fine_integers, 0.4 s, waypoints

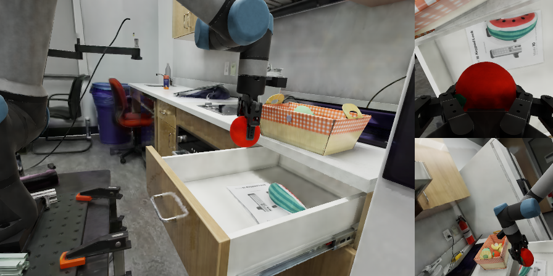R 566 78 232, -1 1 -100, -23 -97 0, 66. Camera 223 -466 388, 37 89 -27, 93 -37 5
56610,7779,23159,-31135,3698,236,6624

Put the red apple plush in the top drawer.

46400,8983,11274,-31175,3981,92,2628
